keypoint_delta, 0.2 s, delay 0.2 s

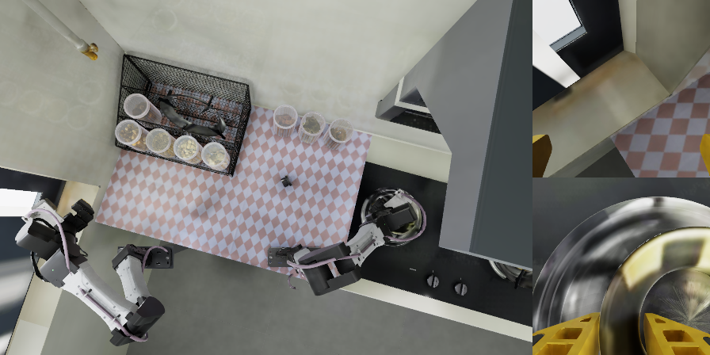R 416 1080 32, 44 84 32, 71 -11 -69, 26. L -636 910 4, -50 71 50, 76 7 65, 94. Camera 1113, -2 99 13, 100 2 0

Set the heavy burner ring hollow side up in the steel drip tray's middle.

R486498498508500490490502506
